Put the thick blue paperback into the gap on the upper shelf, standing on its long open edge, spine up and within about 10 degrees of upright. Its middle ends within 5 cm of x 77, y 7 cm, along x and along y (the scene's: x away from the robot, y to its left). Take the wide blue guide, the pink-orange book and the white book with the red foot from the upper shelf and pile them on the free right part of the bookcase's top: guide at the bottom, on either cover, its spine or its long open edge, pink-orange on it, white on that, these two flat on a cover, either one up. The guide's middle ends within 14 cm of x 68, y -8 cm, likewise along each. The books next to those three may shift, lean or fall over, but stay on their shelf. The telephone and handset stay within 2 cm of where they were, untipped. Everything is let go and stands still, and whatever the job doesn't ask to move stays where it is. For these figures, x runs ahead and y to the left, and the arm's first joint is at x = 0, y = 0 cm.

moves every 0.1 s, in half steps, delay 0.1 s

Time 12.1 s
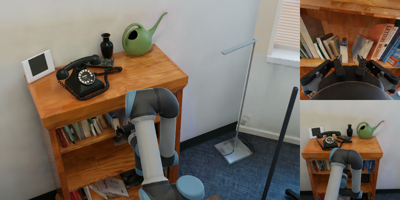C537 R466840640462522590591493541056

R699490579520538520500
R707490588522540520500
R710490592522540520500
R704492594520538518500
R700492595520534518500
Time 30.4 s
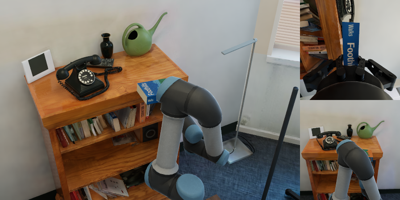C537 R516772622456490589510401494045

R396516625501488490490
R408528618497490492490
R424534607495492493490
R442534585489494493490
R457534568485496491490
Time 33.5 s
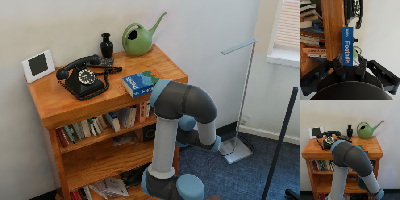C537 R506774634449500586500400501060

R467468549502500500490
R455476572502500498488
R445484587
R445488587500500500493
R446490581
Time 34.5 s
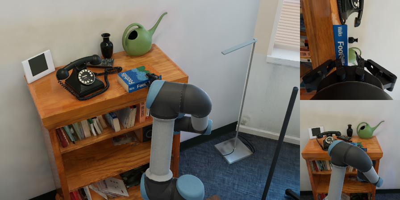C537 R497770650450500586500400501047

R494498501
R496498500
R496498500
hold
hold
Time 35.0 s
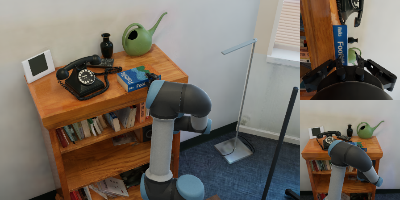C537 R496769650449500586500400500047

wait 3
R516500475
R531500451
R548504420
R562508397498500504500
R557538407490504521500
R547566424480506540500
R531614453465512569500
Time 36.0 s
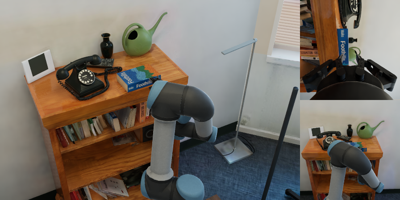C537 R502771640449500586503400502047

R518652476453516592500
R509674495443518611500
R501684506436518624500
R495676514433514630500
R488664521435510636500
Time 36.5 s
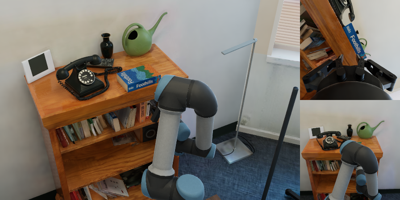C537 R505792636456499590549416523047

R483648527437506637500
R479636532439504637500
R473616550446502619500
R465598567454502602500
R457574592467502571500
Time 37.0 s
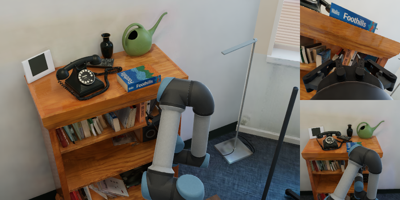C537 R503814641460500592589477539047

R451554614480502546500
R454536608488502525500
R458524599495500514500
R471514570497500506500
R482508544
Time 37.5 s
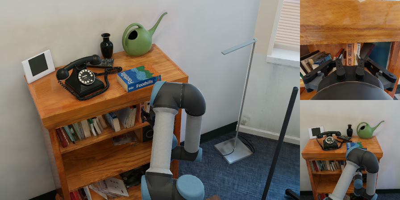C537 R496822656461500592592504539047

R490506525
R495504512
R497504506
hold
hold
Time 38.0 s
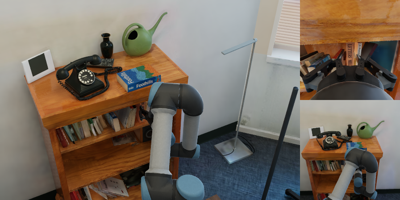C537 R494822660461500592592505539047

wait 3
R492500519
R484502541498500502500
R479502554
R476500560
R474500558
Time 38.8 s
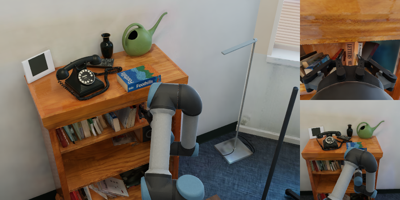C537 R493823664461500592592505539047

R473498552
R473498548
R476498546
R480500536
R485500529
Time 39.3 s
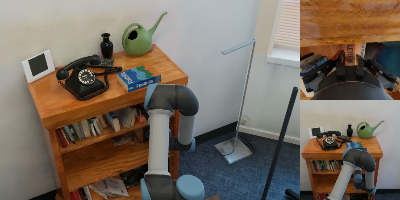C537 R489823672461500592592506539047

R490500519
R495500512
R497502506502500500496
R498502504
R500500502500500500460
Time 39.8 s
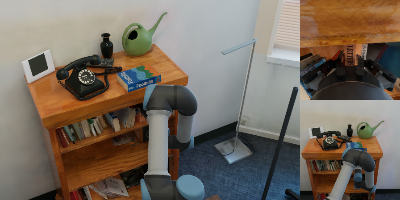C537 R488823675461500592592506539047

R500498500500500500460
R500488500504500500460
R500480500506500503460
R503480490506500503463
R506482482506500503463
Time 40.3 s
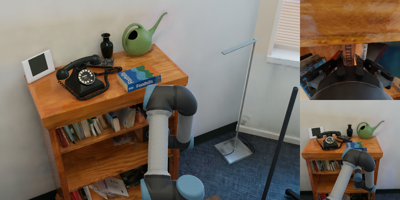C537 R488823675461500592592506539037

R513484465504500500463
R521488452
R523490448
R523490448
R516494461
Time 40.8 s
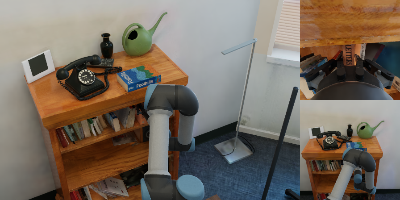C537 R490822670461499592592506539037

R510498475
R507498485
R505496492
R503496494
R502496496
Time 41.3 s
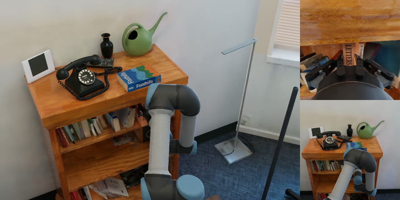C537 R491822666461498592592506539037

R502498496
R502498496
hold
hold
hold
hold
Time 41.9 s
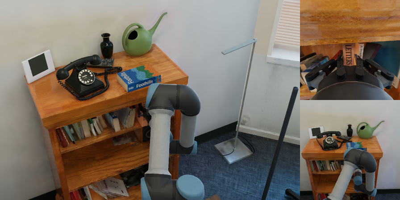C537 R491822666461498592592506539037

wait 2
R500506502
R500512502
R500510500
R500506500
R508502481
R518502460498500500490
R531502427
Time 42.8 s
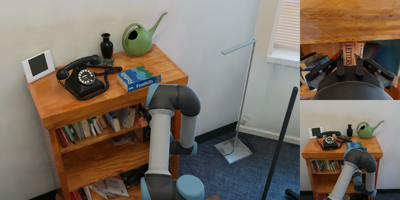C537 R492823665461498592592505539037

R542500401
R552498380
R555498369
R557498361
R560498357
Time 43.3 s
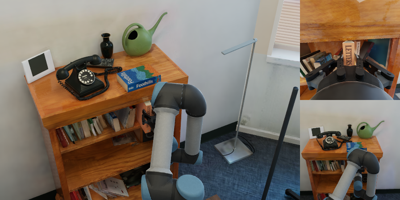C537 R498824650461499592592506539037

R565504345
R568514336
R565508349503500492490
R561502367507502485490
R553474407524504464490
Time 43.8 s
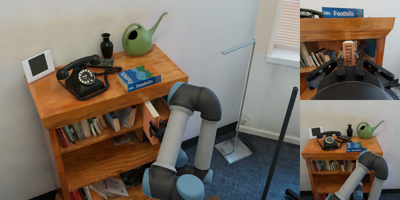C537 R508825627461498592592504539037

R550450442536506443490
R547428470549508424490
R547412486557510411490
R545396494561510403490
R543386496564510398490
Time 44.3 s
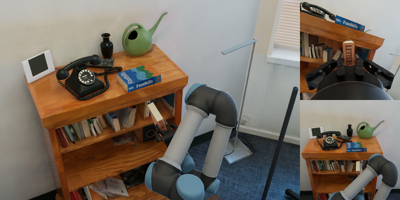C537 R516817618462492592589469534037

R534366497562512395490
R528348497560514393490
R516324496557516391490
R509304493553518390490
R497294492550518392490
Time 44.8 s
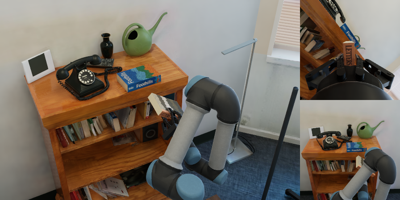C537 R521796618461483590559420511037

R489288491546518394490
R459318506535510411490
R432346520523502428490
R387394548507490450490
R353432570491482469490
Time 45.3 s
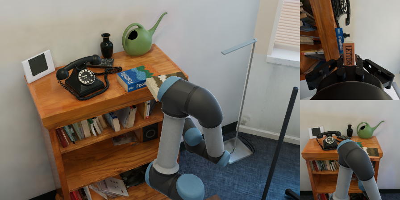C537 R518768619459485590513401489037

R345470592486482481490
R345496606483484488490
R367514608487488493490
R387524606488492495490
R415526590490496495490
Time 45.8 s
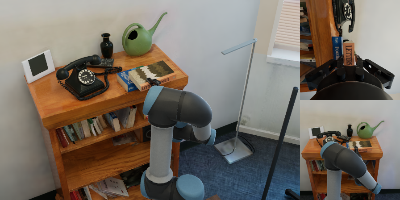C537 R497763632450494587503400495037

R438524577490498495490
R461516553492500495490
R477510534494500497490
R486506521
R493502511
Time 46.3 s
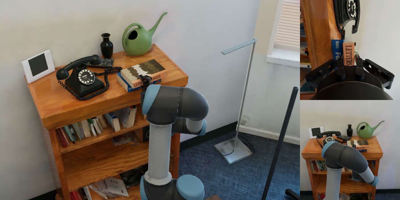C537 R488766642449499586500400499037

R495500508
R497500506
R498498504
hold
hold
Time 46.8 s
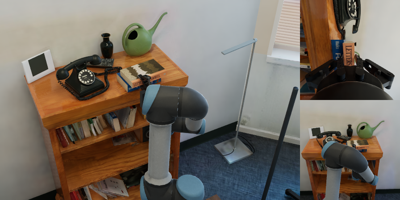C537 R487766643449500586500400500037

hold
hold
hold
R502502498500500500519
R502502498500500500519
R502504496500500500519
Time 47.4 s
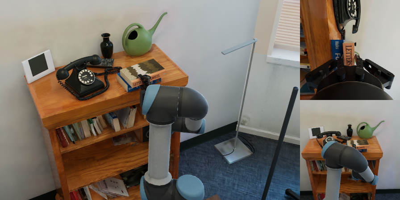C537 R487766643449500586500400500037

R502504496500500500519
R517504471500500500519
R533504447
R550502418
R562502395
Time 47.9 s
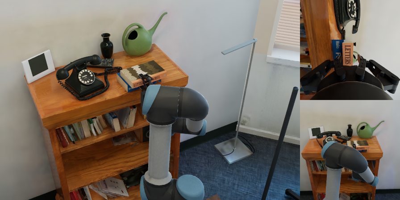C537 R489766640449500586500400500056

R561522411493502511500
R555542433488504521500
R553588467476508546500
R553626495464512567500
R557662515453516588500
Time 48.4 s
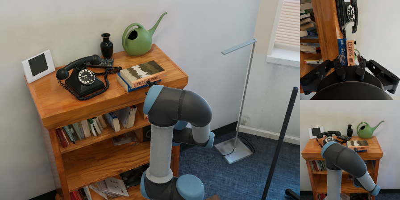C537 R497770629450499587509400504056

R558686528446516603500
R557690540441516615494
R554690547438514623494
R547678559437512631485
R542666566437510635485
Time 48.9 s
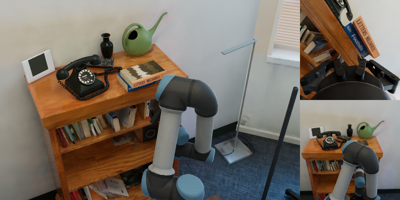C537 R506796634458499591558423526054

R533654575439508635480
R526644583441506633482
R507618597453504610487
R492596610461504589490
R470570624474502560495
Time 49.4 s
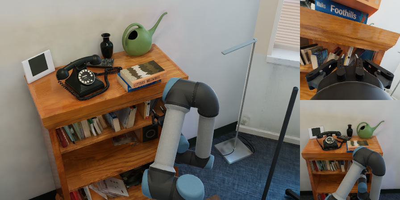C537 R510818646462500592592486538034

R455550636484502537500
R454534624490500519500
R456524608495500510500
R467516575495500506500
R478510546
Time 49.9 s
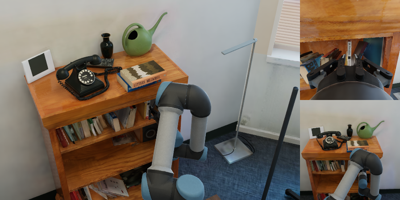C537 R505825664463499593592507537031

R488508525
R493506511
R497506506
R498506502
R500506502
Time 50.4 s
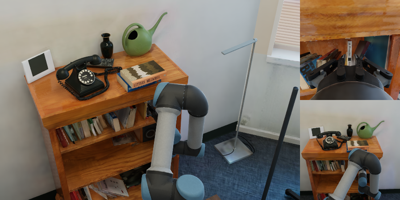C537 R503825669463500593592508537031

R500504500
hold
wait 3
R490500521
R480502544
R474502558
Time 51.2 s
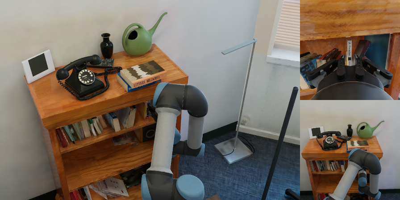C537 R503826669463500593592509537031

R474500564
R474500560
R477500556
R479500552
R479500550
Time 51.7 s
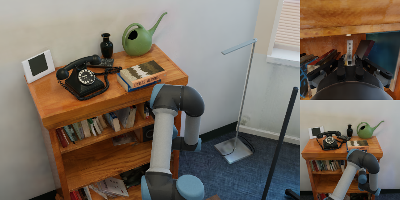C537 R499826678463500593592509537031

R484498541
R487498531
R492500519
R495500512
R497502506502500500494
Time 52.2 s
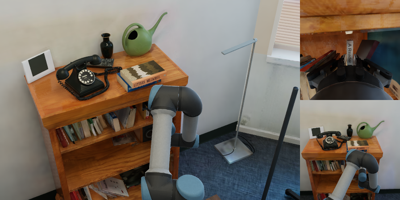C537 R497826684463500593592509537031

R498502504502500500494
R500500502500500500469
R500498502500500500469
R500488500502500500473
R500480500504500500475
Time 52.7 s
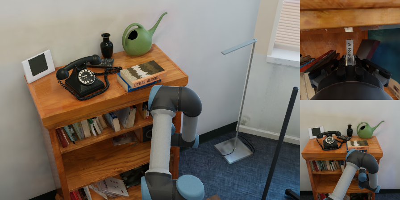C537 R497827684463500593592509537023

R503480490504500500480
R508480479504500500480
R516484459502500500480
R523486444
R526492440
